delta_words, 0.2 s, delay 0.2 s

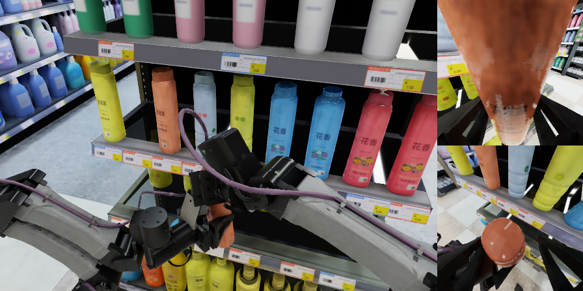R -2 433 526, -23 54 81, 96 -2 29, 82. L 4 537 535, 77 -2 64, 64 -4 -77, 59. Camera 765, 0 55 84, 100 0 0

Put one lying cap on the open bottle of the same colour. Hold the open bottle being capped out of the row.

R right 4 down 5 near 2 tipnear 1 tipright 2 open 1 L left 1 down 8 tipleft 2 close 40
